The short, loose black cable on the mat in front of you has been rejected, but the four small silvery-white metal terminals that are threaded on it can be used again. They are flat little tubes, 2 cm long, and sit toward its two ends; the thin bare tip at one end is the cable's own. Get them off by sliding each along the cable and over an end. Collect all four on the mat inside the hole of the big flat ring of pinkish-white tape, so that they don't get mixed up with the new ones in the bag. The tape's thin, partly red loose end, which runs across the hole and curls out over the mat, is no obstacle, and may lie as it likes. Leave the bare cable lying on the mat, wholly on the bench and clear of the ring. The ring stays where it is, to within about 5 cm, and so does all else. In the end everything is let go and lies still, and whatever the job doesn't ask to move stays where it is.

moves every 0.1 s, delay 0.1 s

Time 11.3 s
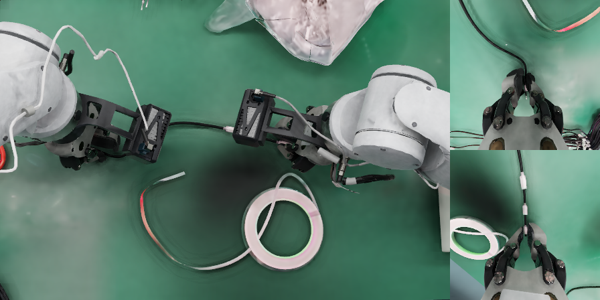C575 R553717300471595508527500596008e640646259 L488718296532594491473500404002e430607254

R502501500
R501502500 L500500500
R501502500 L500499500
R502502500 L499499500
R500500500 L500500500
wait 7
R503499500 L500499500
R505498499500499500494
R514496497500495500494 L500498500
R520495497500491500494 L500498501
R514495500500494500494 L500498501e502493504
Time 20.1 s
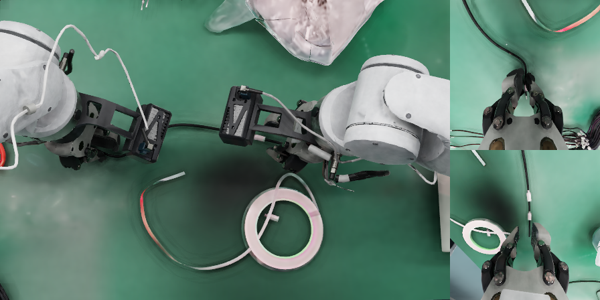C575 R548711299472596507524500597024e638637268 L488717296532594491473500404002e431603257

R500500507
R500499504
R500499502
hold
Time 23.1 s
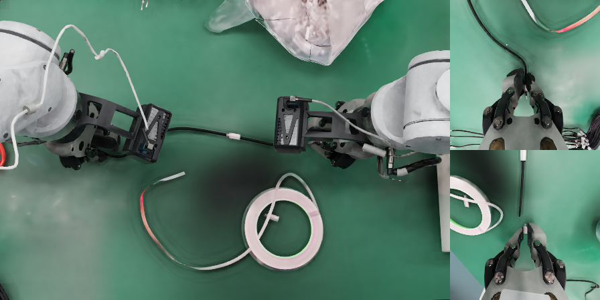C575 R565713300471596503510500600007e649634262 L488717296532594491473500404002e431603257

R505493501
R502497501
hold
hold
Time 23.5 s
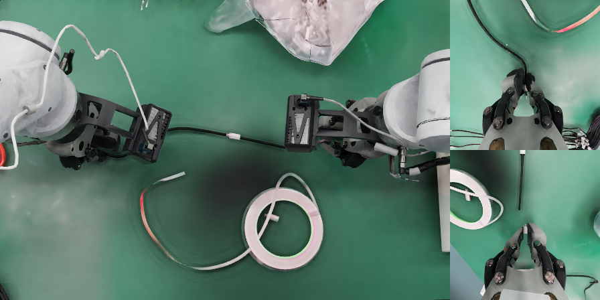C575 R567711300471596503510500600007e652633261 L488717296532594491473500404002e431603257

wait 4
R497498493
R495495486500502500494
R490494475499504500494
R488495467499506500494
R489496470499504500494
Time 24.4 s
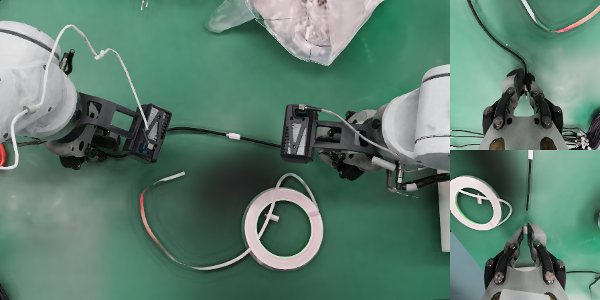C575 R565708294472596505515499599007e653633259 L488717296532594491473500404002e431603257

R489500470499503500494
R488502468500505500494
R487503465499505500494
R492502478
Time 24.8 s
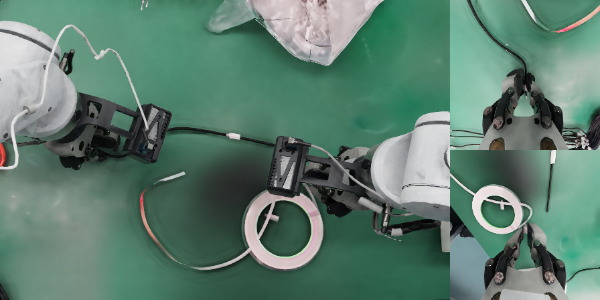C575 R561708282472596507523499597007e653636257 L488717296532594491473500404002e431603257

R493505483500501501494
R493507483
R492508479499501500494
R493506484
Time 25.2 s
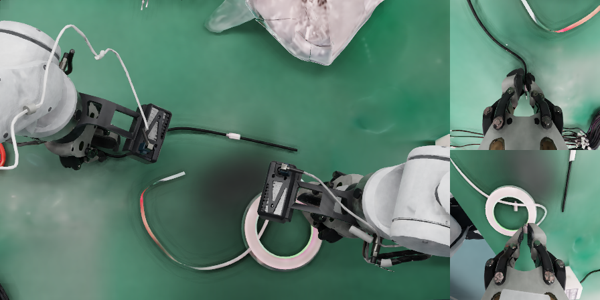C575 R559710275472596508526499597007e652638256 L488717296532594491473500404002e431603257

R495504489
R497505493
R497507495
R497508495
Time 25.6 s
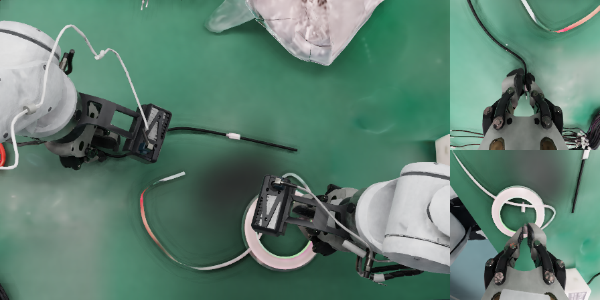C575 R558711272472596508526500596007e651640255 L488717296532594491473500404002e431603257

R498508496
R498506497
R498506498
R499506499
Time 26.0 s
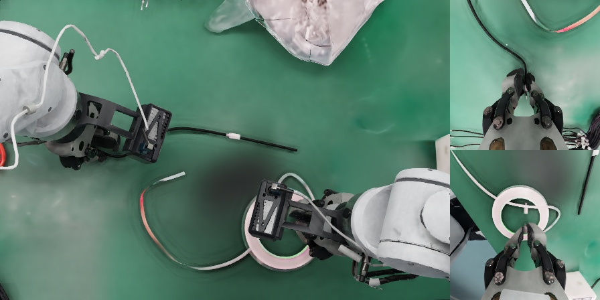C575 R557714271472596508526500596007e651641255 L488717296532594491473500404002e431603257

R499505499
R499503498
R499501498e500497503
R499501499e500497503
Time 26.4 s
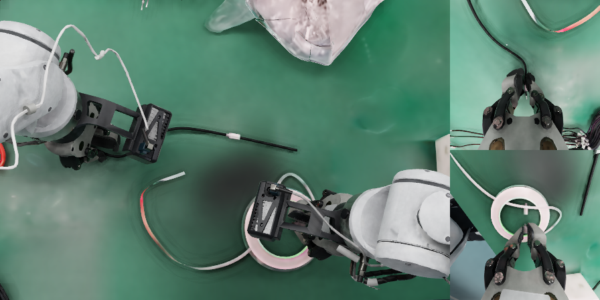C575 R557715270472596508527500596007e651641254 L488717296532594491473500404002e431603257

hold
hold
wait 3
R500500500500501500514
R500500500500501500511
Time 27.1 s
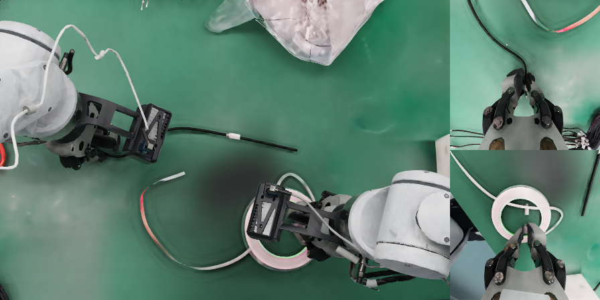C575 R557715270472596508527500596008e651640255 L488717296532594491473500404002e431603257

R499500500500500500508
hold
hold
hold
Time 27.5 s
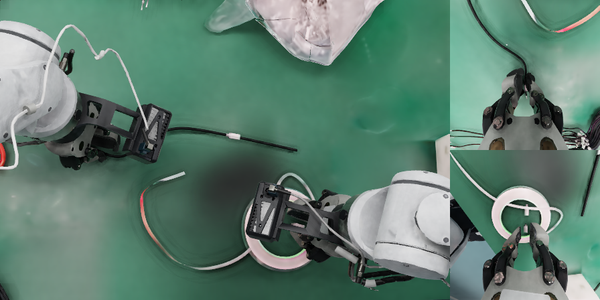C575 R557715270472596508527500596017e650640255 L488717296532594491473500404002e431603257

R500496500
R500492501
R495486509500500501507
R491482518500499501507
R486486527501498500505
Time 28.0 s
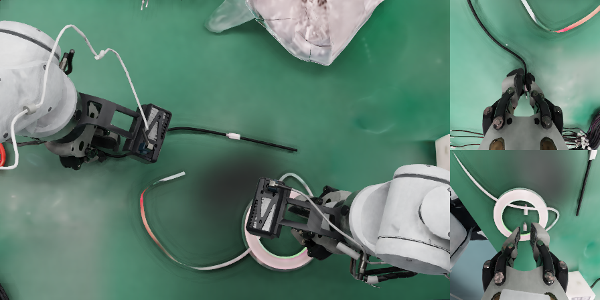C575 R556712272472596507526501596021e649640257 L488717296532594491473500404002e431603257

R483492533501498500500
R487496527
R487497527501499500500
R484499529500498500500
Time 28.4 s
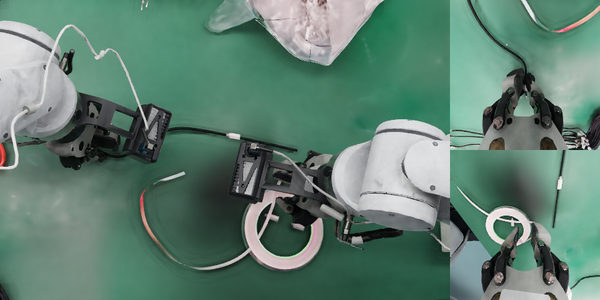C575 R550709282472596507523500597024e643639263 L488717296532594491473500404002e431603257

R484499530500498501500
R487501527
R489502522501499500500e485494513
R490501518e487493512
